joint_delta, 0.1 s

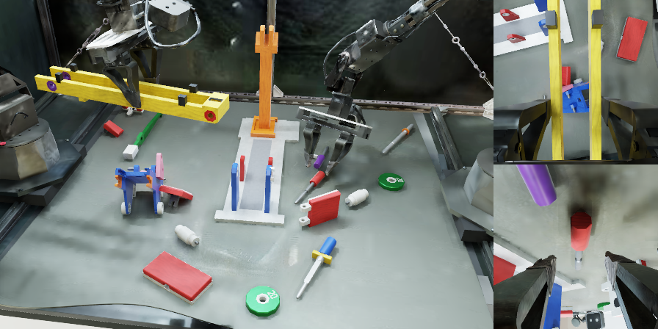R joints -30 12 33 35 52 63, 69 -130 40, -43 22 -88, -44 -90 -1, 36. L joints -15 -18 19 3 75 -3, -65 168 248, -5 -24 -97, -97 23 -1, 47. Camera -745 -87 587, 82 11 -56, 13 -99 0

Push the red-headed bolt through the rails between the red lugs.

R498511505503487496499 L500500500500500500457
